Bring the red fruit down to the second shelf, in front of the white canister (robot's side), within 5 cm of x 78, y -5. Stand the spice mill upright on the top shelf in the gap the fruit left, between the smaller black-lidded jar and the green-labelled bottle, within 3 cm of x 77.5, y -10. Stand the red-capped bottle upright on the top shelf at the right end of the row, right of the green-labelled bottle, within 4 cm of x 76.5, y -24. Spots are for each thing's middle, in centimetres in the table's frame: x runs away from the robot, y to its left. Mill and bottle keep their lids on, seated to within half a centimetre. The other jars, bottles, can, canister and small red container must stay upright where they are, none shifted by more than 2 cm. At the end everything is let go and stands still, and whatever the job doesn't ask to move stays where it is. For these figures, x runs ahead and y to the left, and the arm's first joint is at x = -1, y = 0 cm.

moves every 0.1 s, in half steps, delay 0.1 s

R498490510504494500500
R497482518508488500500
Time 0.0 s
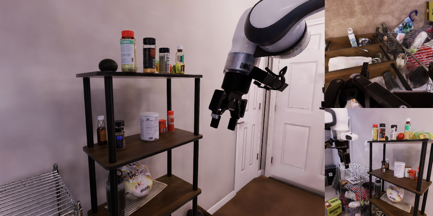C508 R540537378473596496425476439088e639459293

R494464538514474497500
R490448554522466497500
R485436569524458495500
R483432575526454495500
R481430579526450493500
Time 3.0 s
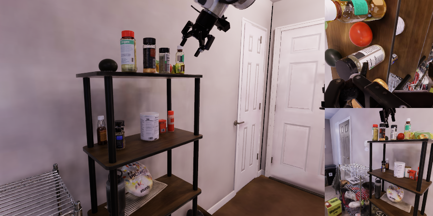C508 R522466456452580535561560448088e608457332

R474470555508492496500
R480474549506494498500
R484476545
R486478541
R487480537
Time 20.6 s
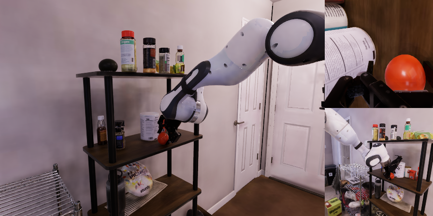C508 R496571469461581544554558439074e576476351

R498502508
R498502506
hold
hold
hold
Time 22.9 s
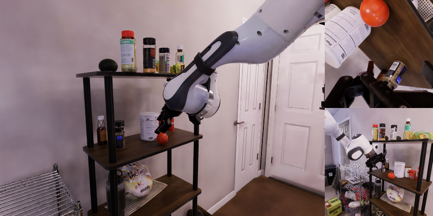C508 R489548441448569551484551415074e588462332

R460492462469534537500
R451496470469534537500
R445496480470534539500
R440500490469534537500
R438504498469534537500
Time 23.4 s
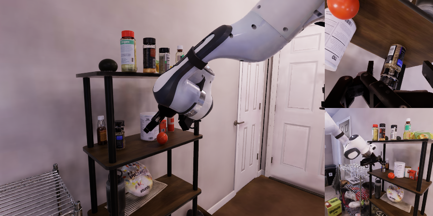C508 R480547435442565550457528414074e585463332

R430504509469532535500
R429502515473530533500
R439500518479524527500
R447500522487516519500
R455498524490512512500
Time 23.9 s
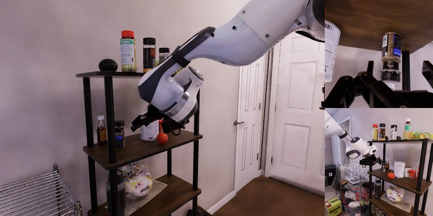C508 R469547435439561550441506420074e578467334

R461498524494508508500
R467496521494506506500
R469496515496504504500
R476496509
R478498507
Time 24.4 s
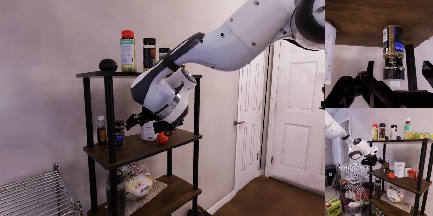C508 R463547440438560551437501423074e573471336

R480498507
R480498509
R480498509
R484498505
R488498500
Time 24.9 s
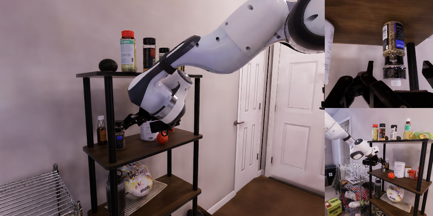C508 R461547441438559552437501423074e571472337

R492498498
R494498496
R496498496
R496498496
R498498496
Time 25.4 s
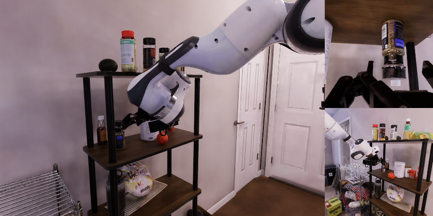C508 R460547442438559551437501422074e571473337

hold
R488500506
R479502515
R459506530
R446508542
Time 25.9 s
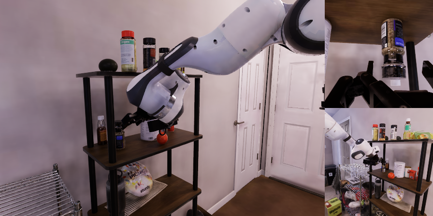C508 R458547443438560551437501422074e569475337

R438510549
R436510549
R449508536
R455504532
R461502528
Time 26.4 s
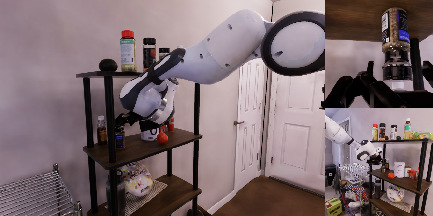C508 R449549450438560551437501422074e562482340

R469498523
R475498521
R479498517
R484498513
R490498508
